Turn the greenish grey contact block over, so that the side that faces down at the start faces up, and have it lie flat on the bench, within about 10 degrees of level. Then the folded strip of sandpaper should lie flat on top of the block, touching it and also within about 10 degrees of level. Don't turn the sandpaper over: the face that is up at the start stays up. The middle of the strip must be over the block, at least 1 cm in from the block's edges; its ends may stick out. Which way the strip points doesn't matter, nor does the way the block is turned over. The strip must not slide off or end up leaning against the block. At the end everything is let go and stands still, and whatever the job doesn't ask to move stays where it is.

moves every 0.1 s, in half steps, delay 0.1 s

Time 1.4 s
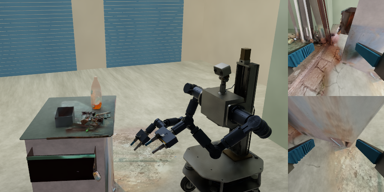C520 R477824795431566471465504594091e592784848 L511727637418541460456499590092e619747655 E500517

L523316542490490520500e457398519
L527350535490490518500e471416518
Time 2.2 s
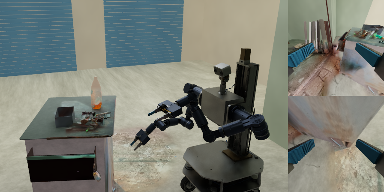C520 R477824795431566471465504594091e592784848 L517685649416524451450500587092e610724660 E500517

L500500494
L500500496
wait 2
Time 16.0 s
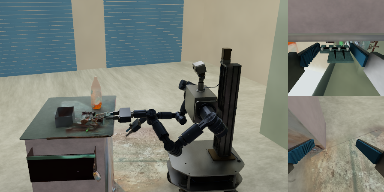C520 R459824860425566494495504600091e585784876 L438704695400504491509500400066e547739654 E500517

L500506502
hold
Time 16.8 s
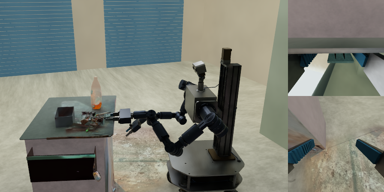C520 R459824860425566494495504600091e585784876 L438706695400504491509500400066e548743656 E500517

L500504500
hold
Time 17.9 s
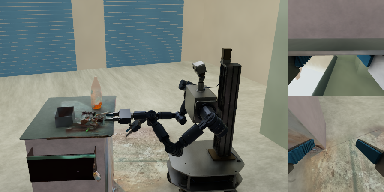C520 R459824860425566494495504600091e585784876 L438706696400503491509500400077e549743656 E500517

hold
L500488500500500496500
L502478500501500492500
L502472500503500490500
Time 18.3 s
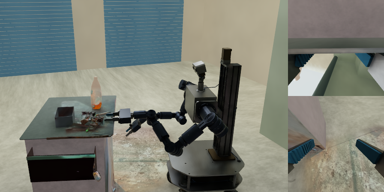C520 R459824860425566494495504600091e585784876 L438705695401505491509499400076e548742657 E500517

L502472500503500490500
L502474500501500492500
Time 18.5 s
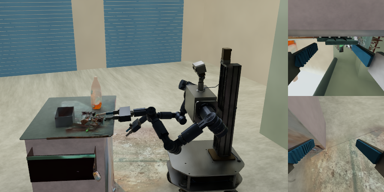C520 R459824860425566494495504600091e585784876 L438703695401510491509500400076e546738658 E500517

L504476500501500492500
L506474501501500490500
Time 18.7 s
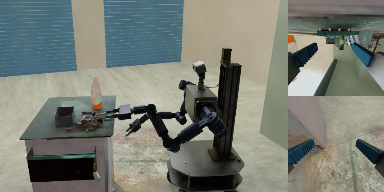C520 R459824860425566494495504600091e585784876 L438700695401513491509500400076e545735658 E500517

L508472501501500490500
L510472501501500490500
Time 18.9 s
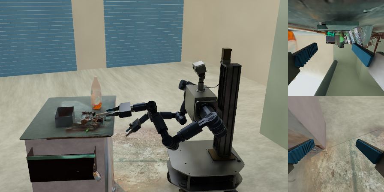C520 R459824860425566494495504600091e585784876 L439697696402516491509500400076e543731659 E500517

L508472501501500488500
L508476501501500490500
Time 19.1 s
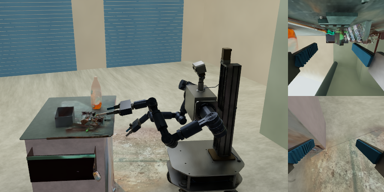C520 R459824860425566494495504600091e585784876 L440694696402520491509500400076e542727661 E500517

L504486502544490500500e500508542
L500496502588480506500e506536567
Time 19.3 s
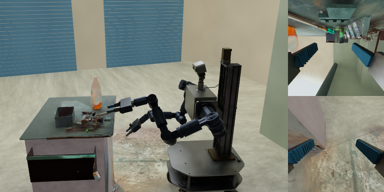C520 R459824860425566494495504600091e585784876 L441691696403523491510507401076e542725663 E500517

L500502502596478508500
L502502502598476509500
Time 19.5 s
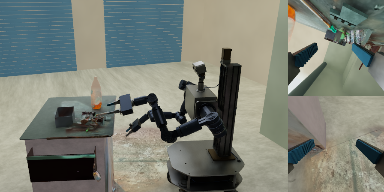C520 R459824860425566494495504600091e585784876 L441691695403524492518542411076e542729670 E500517

L502502502598476509500
L500500502596478508500
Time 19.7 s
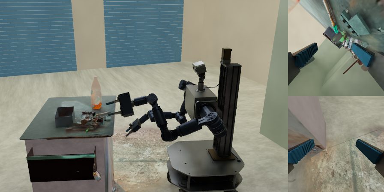C520 R459824860425566494495504600091e585784876 L441691695403524492523572435076e544732678 E500517

L500502502596478508500e510508541
L500502502596476508500e508502527
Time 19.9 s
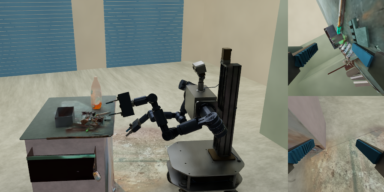C520 R459824860425566494495504600091e585784876 L441691696403524492525592469076e545733684 E500517

L500500500594476508500
L500500502596478508500
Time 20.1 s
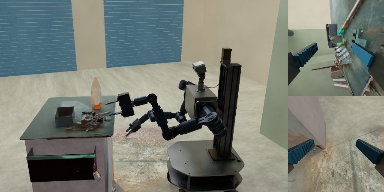C520 R459824860425566494495504600091e585784876 L441691695403524492523597507076e547734688 E500517

L500500504598478509500e508500527
L500500502598476509500e503498512
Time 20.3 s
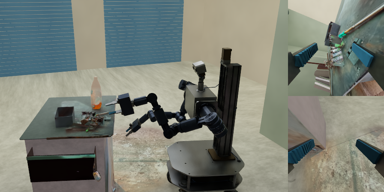C520 R459824860425566494495504600091e585784876 L441691696403523492517587546076e548734694 E500517

L500500498594476508500
L502500502596478508500
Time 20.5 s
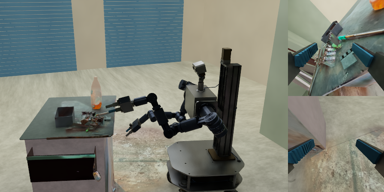C520 R459824860425566494495504600091e585784876 L441692695403523492509565576076e549734696 E500517

L500500502596478508500e508496521
L500500502596476508500e503496510
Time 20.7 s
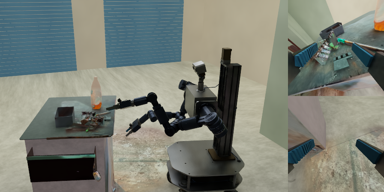C520 R459824860425566494495504600091e585784876 L441691696403523493500531595076e551733701 E500517

L500500500552488505500
L500500502510498501500
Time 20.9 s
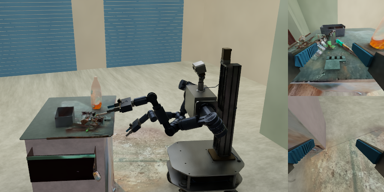C520 R459824860425566494495504600091e585784876 L441692696403523492492502600076e551733701 E500517

hold
hold
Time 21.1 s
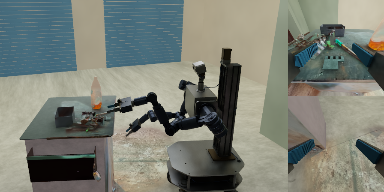C520 R459824860425566494495504600091e585784876 L441692696403523492492499600076e551733702 E500517

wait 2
L499500494e497500492
L492496481500502502500e488504473
L483494460500502504500e481508446
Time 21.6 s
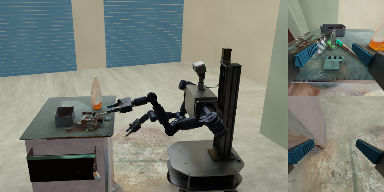C520 R459824860425566494495504600091e585784876 L440692695403524493492500600076e551733700 E500517

L479492442499502506500e477510422
L478488430497502506500e475508399
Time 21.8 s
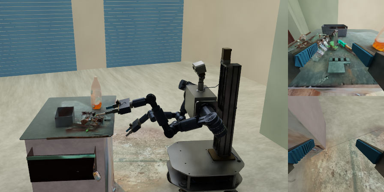C520 R459824860425566494495504600091e585784876 L438692690403522493493500600076e549734694 E500517

L481490416498502504500e479504378
L486492408498504504500e488500366
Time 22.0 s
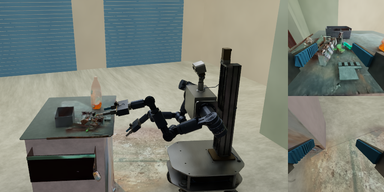C520 R459824860425566494496504600091e585784876 L436691682402520494494500600076e546735682 E500517

L493494401e496492357
L501496400498502498500e509482354
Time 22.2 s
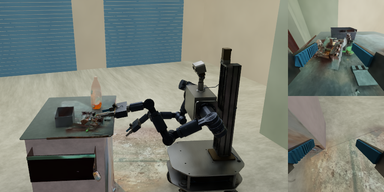C520 R459824861425566494496504600091e585784876 L434690672402519496496500600076e545735667 E500517

L508500402498504496500e520474359
L517506401499502494500e532470366
